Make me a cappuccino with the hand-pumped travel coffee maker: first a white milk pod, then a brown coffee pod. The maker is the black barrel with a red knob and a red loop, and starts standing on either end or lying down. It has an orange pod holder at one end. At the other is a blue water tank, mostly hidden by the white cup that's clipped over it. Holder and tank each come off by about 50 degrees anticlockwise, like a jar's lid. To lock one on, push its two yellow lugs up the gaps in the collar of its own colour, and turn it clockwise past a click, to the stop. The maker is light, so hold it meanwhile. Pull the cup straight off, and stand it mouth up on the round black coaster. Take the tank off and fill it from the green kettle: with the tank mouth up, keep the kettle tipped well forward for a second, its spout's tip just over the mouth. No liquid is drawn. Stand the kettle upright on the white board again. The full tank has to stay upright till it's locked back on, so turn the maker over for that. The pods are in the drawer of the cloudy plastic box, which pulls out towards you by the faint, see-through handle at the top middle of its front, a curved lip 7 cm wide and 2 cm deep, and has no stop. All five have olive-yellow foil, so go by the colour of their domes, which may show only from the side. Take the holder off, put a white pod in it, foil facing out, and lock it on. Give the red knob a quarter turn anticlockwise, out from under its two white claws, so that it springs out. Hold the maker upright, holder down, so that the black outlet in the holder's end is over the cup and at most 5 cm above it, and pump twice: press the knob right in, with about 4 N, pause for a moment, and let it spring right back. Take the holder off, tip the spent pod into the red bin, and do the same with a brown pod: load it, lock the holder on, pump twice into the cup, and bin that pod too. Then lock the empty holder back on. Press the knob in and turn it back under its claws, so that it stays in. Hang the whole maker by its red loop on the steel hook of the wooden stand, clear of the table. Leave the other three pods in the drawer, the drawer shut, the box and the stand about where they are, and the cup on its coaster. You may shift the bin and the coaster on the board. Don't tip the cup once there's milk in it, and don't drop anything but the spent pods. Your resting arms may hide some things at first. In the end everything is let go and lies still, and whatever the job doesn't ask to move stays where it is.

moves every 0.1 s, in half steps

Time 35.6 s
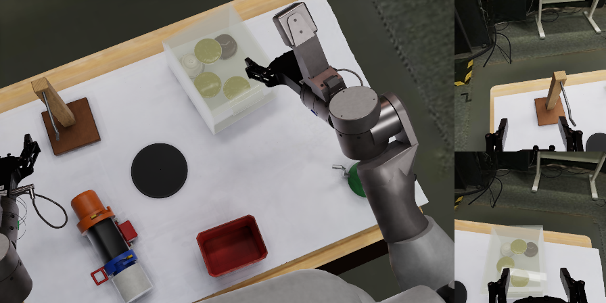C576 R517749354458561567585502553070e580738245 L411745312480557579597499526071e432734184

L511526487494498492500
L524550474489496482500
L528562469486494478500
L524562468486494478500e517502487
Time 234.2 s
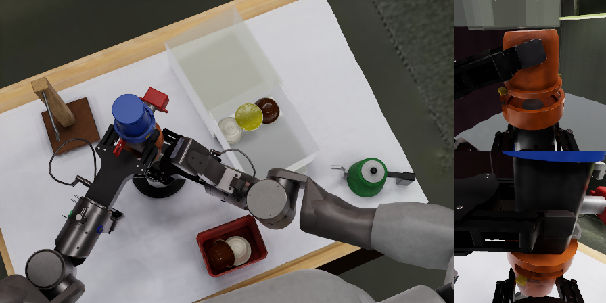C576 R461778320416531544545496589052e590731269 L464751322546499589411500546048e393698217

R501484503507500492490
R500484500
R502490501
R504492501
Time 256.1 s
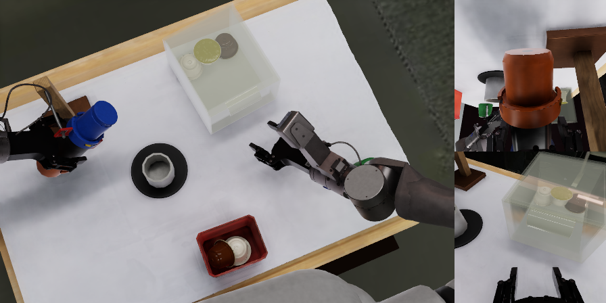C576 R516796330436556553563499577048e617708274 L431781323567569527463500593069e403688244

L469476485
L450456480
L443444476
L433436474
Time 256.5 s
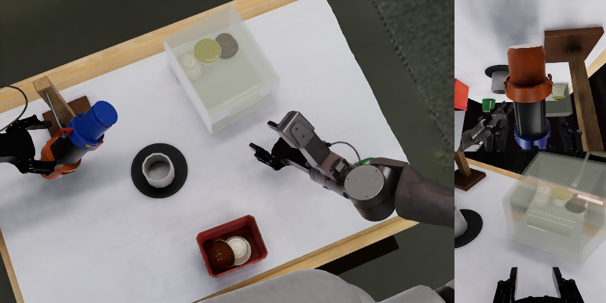C576 R516796330436556553563499577048e617708274 L422772319567569526463500593069e398683240

L431432474
L457456485
L482484496
L499500496
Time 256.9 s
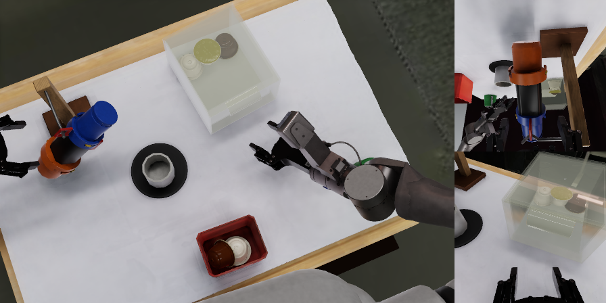C576 R516796330436556553563499577048e617708274 L415765317567570527463500593069e395679236

L499502496
L499502496
L498502495
L498502495
L498502495
L498502495
L498500495
L499500496
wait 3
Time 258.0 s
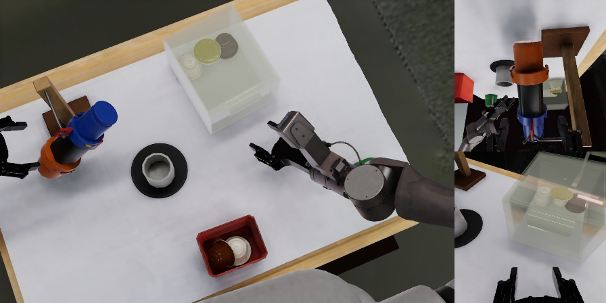C576 R516796330436556553563499577048e617708274 L415765317567569526463500593069e395679236

hold
hold
hold
hold
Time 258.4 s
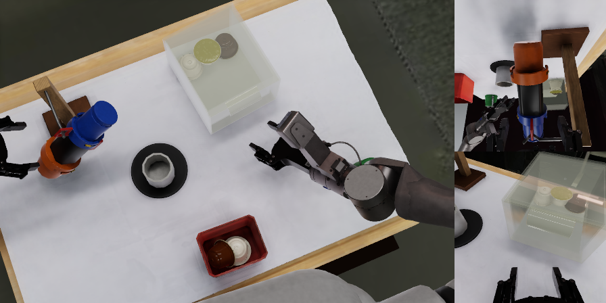C576 R516796330436556553563499577048e617708274 L415765317567570526463500593069e395679236

hold
hold
hold
hold
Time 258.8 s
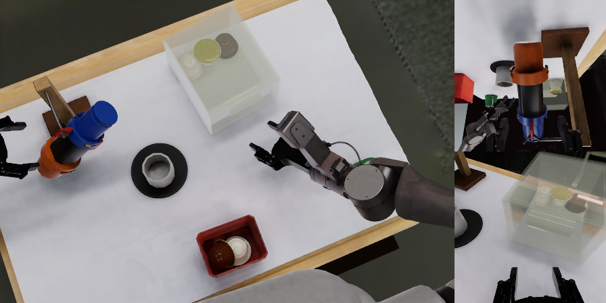C576 R516796330436556553563499577048e617708274 L415765317567570526463500593069e395679236

hold
hold
hold
hold
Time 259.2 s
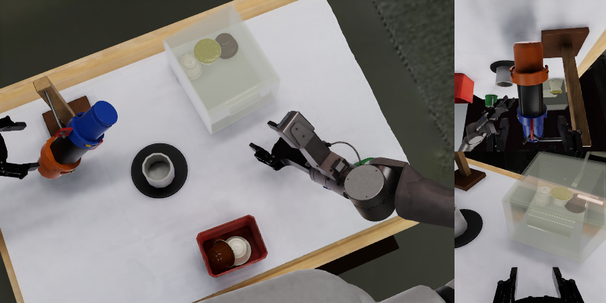C576 R516796330436556553563499577048e617708274 L415765317567570526463500593069e395679236

done
